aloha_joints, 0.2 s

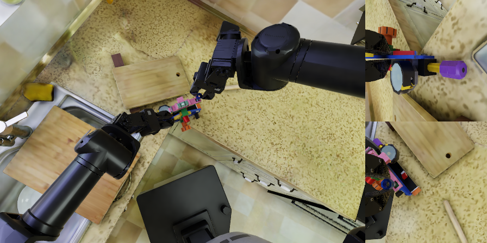R joints 52 -159 -38 -85 148 11 -58, 509 -133 204, -1 0 -100, -62 -79 1, 20. L joints -74 36 -90 -86 -133 -24 37, 485 -32 83, 2 -70 -71, 100 2 0, 6. Camera 363 79 799, 13 -20 -97, -36 -92 14
[-1.286, 0.625, -1.575, -1.504, -2.314, -0.418, 0.652, 0.07, 0.916, -2.777, -0.666, -1.480, 2.578, 0.200, -1.019, 0.21]

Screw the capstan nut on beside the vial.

[-1.285, 0.625, -1.578, -1.504, -2.314, -0.422, 0.652, 0.00, 0.928, -2.780, -0.666, -1.472, 2.579, 0.205, -1.021, 0.17]
